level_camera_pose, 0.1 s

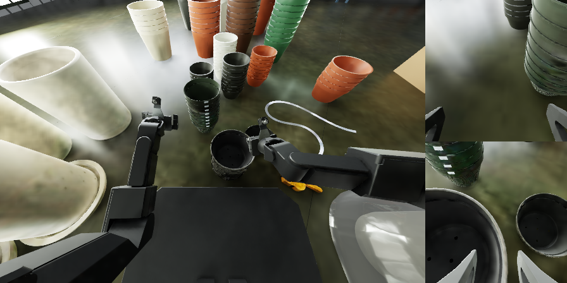R 174 454 272, -18 70 69, 97 1 25, 41. L -235 438 396, -6 52 85, 99 14 -1, 99. Base. Camera 768, -1 86 50, 100 1 0
R543613318482570569597501525041 L441610349494552585599514499099 B500500500

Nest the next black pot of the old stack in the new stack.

R543619319482570569597500525042
